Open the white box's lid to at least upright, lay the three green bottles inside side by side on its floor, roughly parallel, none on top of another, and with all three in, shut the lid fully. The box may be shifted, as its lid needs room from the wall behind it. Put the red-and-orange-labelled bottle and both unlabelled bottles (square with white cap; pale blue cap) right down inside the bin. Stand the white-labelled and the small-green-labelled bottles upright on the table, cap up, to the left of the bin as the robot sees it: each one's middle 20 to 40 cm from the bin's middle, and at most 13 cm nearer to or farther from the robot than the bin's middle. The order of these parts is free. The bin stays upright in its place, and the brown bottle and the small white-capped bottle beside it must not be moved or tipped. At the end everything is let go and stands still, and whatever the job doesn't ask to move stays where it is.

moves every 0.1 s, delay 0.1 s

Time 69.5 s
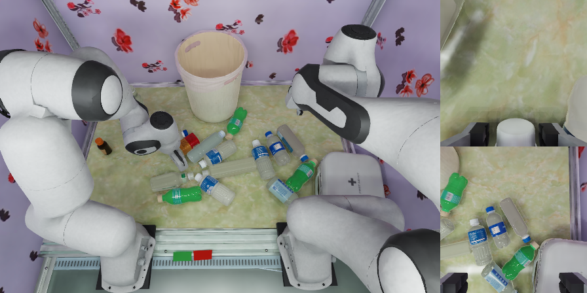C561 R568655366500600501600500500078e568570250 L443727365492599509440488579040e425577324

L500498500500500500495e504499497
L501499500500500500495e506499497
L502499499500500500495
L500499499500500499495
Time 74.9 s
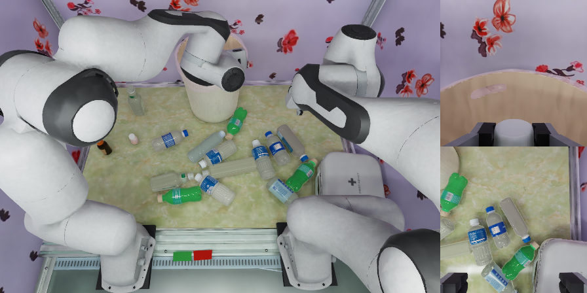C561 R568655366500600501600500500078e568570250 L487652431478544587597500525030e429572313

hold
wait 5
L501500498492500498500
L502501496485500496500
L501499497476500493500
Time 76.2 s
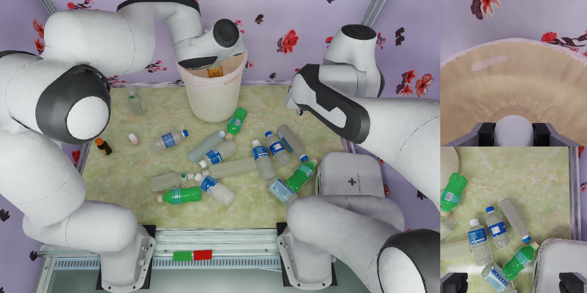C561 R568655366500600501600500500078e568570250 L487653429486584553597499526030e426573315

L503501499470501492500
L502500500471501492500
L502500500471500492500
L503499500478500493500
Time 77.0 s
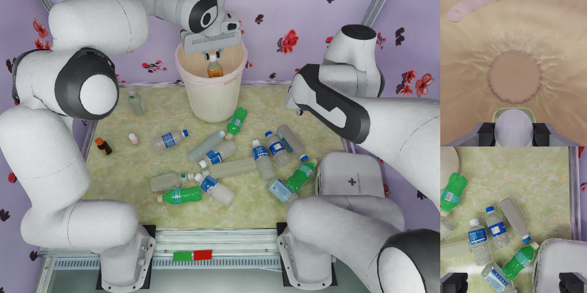C561 R568655366500600501600500500078e568570250 L486656430500600500596500526030e424583330

L495534523
L498539513
L501542505
L501547500
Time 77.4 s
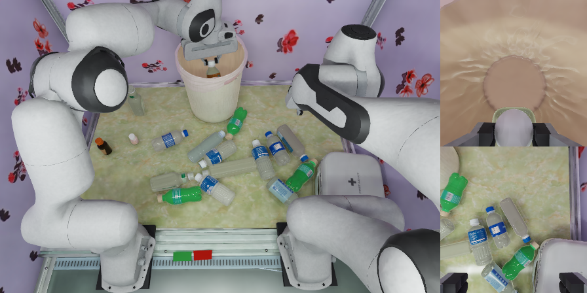C561 R568655366500600501600500500078e568570250 L485672436501600500597499526030e424590338

L500548501
L500543503
L500537503
L501525502
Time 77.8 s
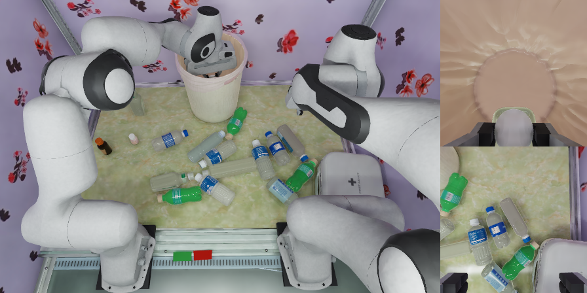C561 R568655366500600501600500500078e568570250 L485690436501600500597499526030e425595342

L500520501e506507504
L500509501501500500522e505503501
L501503501500500500522
L501499501500500499514
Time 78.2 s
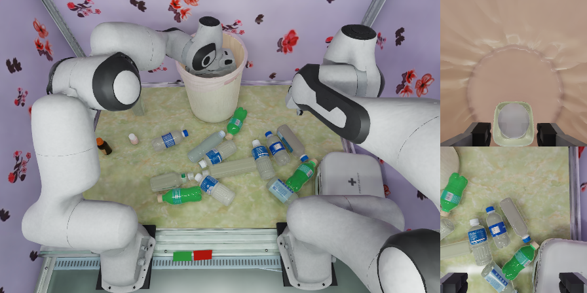C561 R568655366500600501600500500078e568570250 L485696436500600501597499526052e427597344

hold
hold
hold
L500488501
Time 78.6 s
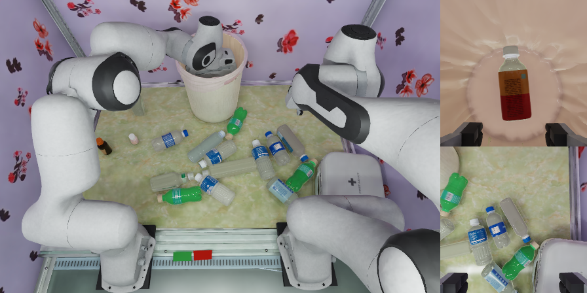C561 R568655366500600501600500500078e568570250 L485695436501600500597499526052e426596343

L500476501
L499455500
L499445499
L500439499
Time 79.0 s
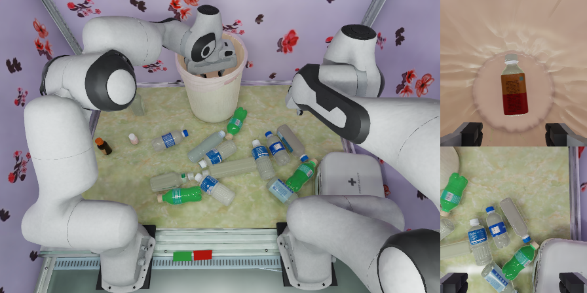C561 R568655366500600501600500500078e568570250 L485680436501600501597498526052e426592339

L500440499
L500445499
L499449499
L499464500
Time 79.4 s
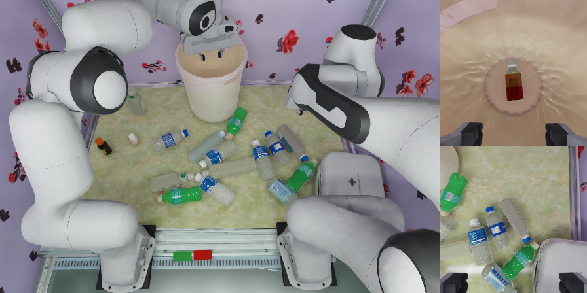C561 R568655366500600501600500500078e568570250 L485656436501600501597499526052e425586334

L500476500
L500492500
L500498500
hold
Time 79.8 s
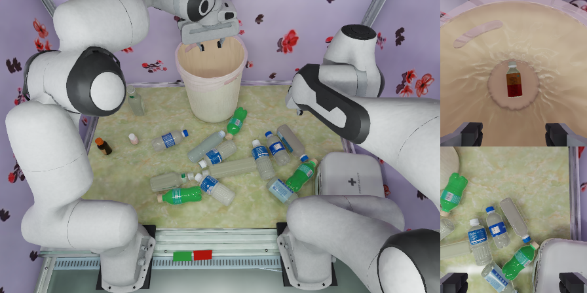C561 R568655366500600501600500500078e568570250 L485650436501600501597499526052e425584332

hold
L497500487500495501500
L494499473500490501500
L489498451500484501500
L487498440501480501500
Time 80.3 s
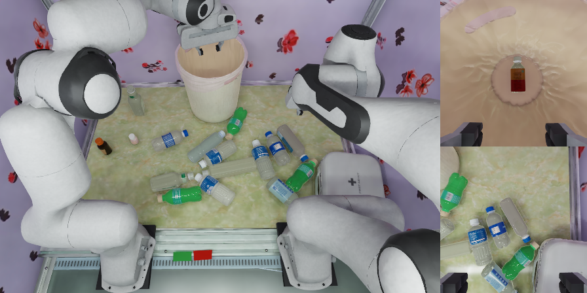C561 R568655366500600501600500500078e568570250 L483649426500600500592500539052e424578323

L485500433501478501500
L486500433501477501500
L486507435501478501500
L486515437501479501500
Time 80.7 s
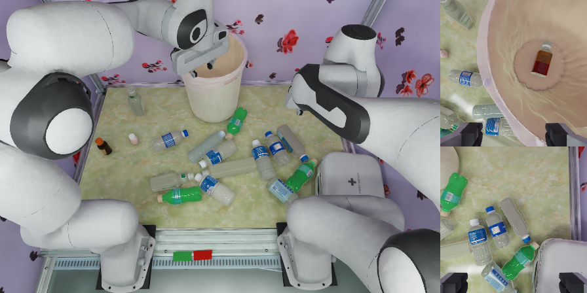C561 R568655366500600501600500500078e568570250 L477649399498600499574502567052e424567299

L488530441501479500500
L488538446501479500500
L489545451501478501500
L490547454501477501500
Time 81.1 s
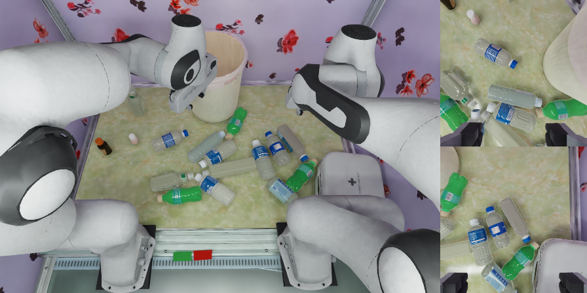C561 R568655366500600501600500500078e568570250 L472664376497600498549503587052e425564281

L491548456501476501500
L491549456501475501500
L491550457501475501500
L492549457501475501500
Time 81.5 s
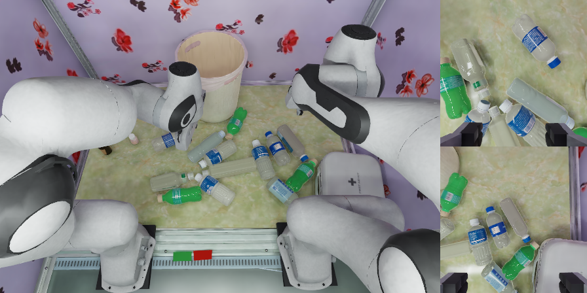C561 R568655366500600501600500500078e568570250 L469685358496600497515504599052e426564277

L492547459501476501500
L493545461501477501500
L496533473501483501500
L497523482501489501500
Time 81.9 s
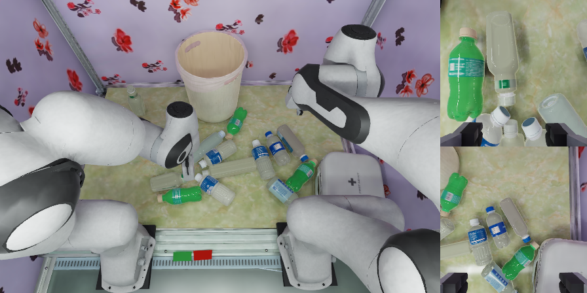C561 R568655366500600501600500500078e568570250 L465703342496600496482503598052e428564280

L499509495501495500500
L499503498
hold
hold
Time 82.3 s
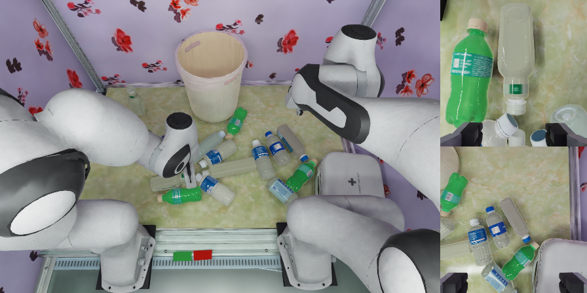C561 R568655366500600501600500500078e568570250 L465705340496600496478503598052e428564284

hold
L500507500
L500515500501500499500
L501521501502500498500
L501521501503500497500
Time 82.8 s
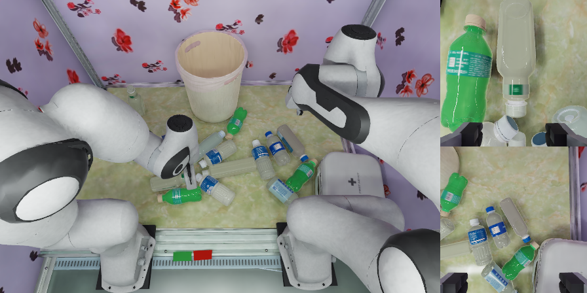C561 R568655366500600501600500500078e568570250 L465710340497600497478502598052e427565291

L501519501
L501520500
L501521501501499499500
L502521501
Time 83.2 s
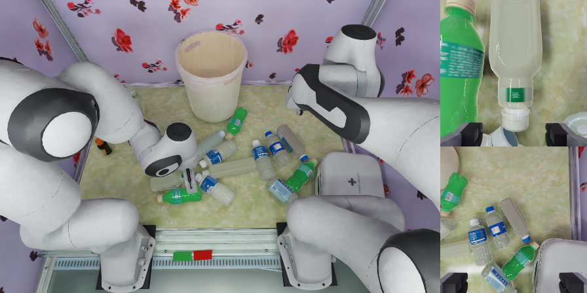C561 R568655366500600501600500500078e568570250 L465718340498600500478500598052e425570308

L501521500
L501521501
L501513501501500499495
L501504501501500499495
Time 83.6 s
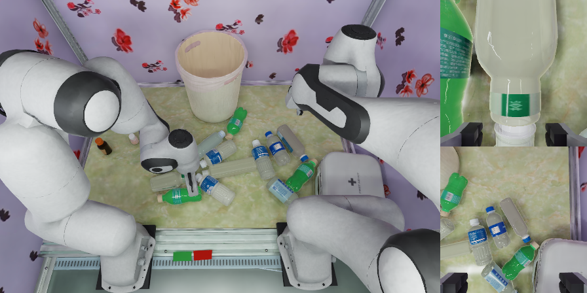C561 R568655366500600501600500500078e568570250 L465725340499600500478499598049e428574317

L500498500500500500495
L499499499500500500495
L499500499500500500495
L500500499500500500495
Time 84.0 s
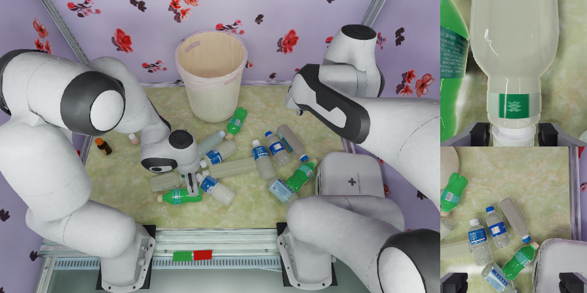C561 R568655366500600501600500500078e568570250 L465725341499600501478499598036e429575318

L501500499500500500495
L500500500500500500495
L499500500500500500495
L500500500500500500495
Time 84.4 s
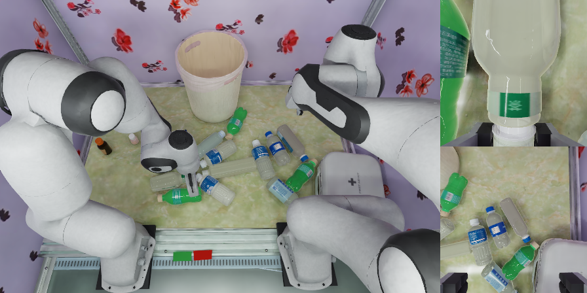C561 R568655366500600501600500500078e568570250 L465725341499600501478499597031e429575318

L500500500500500500495
L500486500500500500495
L500471500500500500495
L497465500500500501495
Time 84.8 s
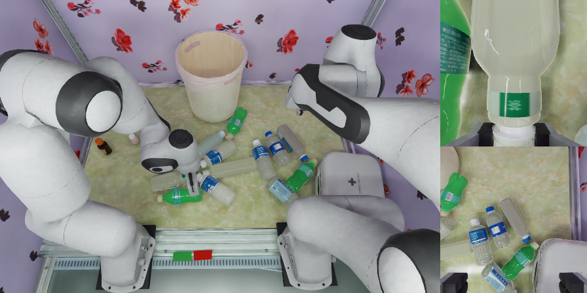C561 R568655366500600501600500500078e568570250 L466720341500600501478499597030e428572313

L497470498499500501507
L502486497
L501494499e503497487
hold
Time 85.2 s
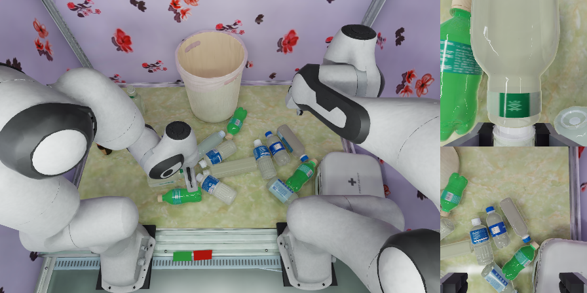C561 R568655366500600501600500500078e568570250 L466712340499600501478499598029e425566299

hold
hold
L502501499
hold
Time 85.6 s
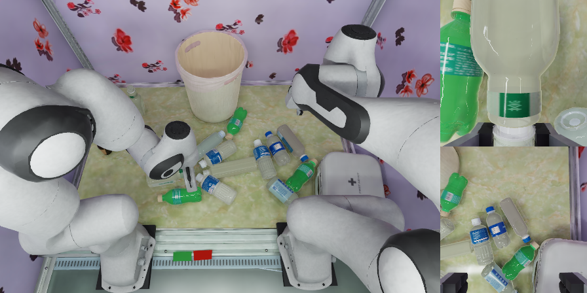C561 R568655366500600501600500500078e568570250 L465712340499600501478499598029e425566298

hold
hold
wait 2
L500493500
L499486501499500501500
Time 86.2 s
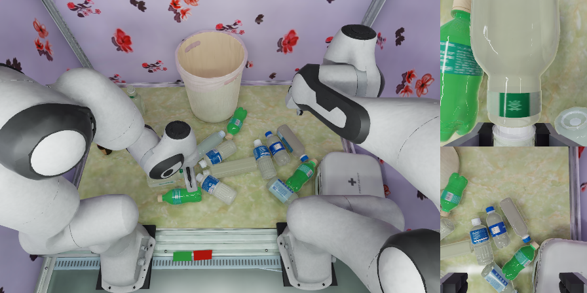C561 R568655366500600501600500500078e568570250 L466712341500600500477500597029e426566295

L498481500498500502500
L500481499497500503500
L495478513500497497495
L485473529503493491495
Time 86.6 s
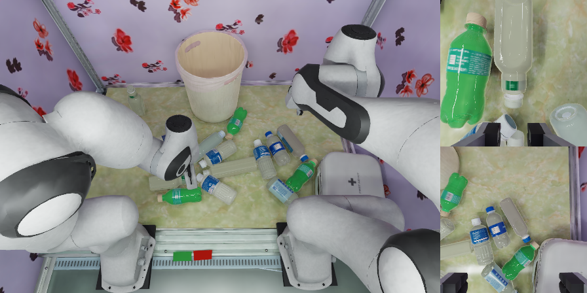C561 R568655366500600501600500500078e568570250 L465704343498600499475501597024e430565281

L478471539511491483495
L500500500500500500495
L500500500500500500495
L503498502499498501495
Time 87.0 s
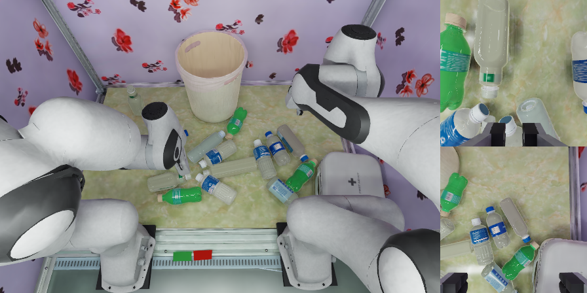C561 R568655366500600501600500500078e568570250 L462700348506600503470499595003e428564276

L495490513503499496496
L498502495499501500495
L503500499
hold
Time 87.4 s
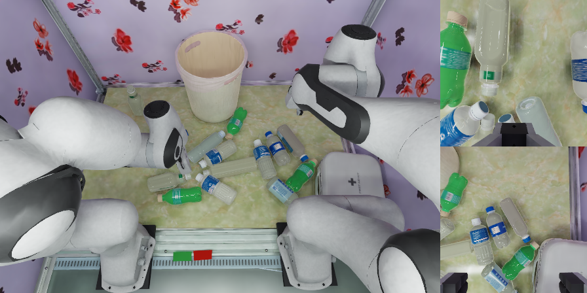C561 R568655366500600501600500500078e568570250 L461697351509599506469497595000e428564276

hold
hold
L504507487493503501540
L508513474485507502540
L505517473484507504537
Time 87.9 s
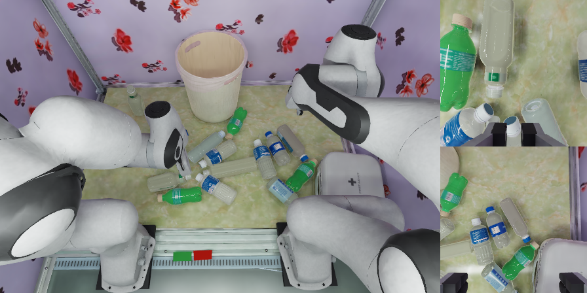C561 R568655366500600501600500500078e568570250 L462700345508600495473507596033e428564278

L499516480489505505515
L495511489495503504500
L499503497
L500498502
